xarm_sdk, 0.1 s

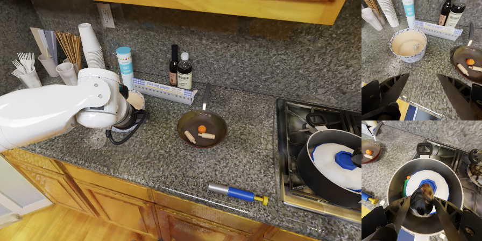R 506 -436 184, 48 15 -87, 30 -95 0, 42. L 514 248 168, 56 13 -82, 21 -98 -1, 65. Camera 87 -15 668, 68 15 -72, 21 -98 0
right.set_servo_cartesian([506.2, -436.3, 184.0, -179.7, -30.1, 17.2])
right.set_gripper_position(461)
left.set_servo_cartesian([513.8, 248.1, 167.6, -179.6, -34.9, 11.9])
left.set_gripper_position(705)

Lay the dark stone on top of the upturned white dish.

right.set_servo_cartesian([507.3, -443.9, 185.7, -179.8, -30.3, 17.1])
right.set_gripper_position(0)
left.set_servo_cartesian([513.7, 247.8, 167.5, -179.5, -34.9, 11.9])
left.set_gripper_position(708)
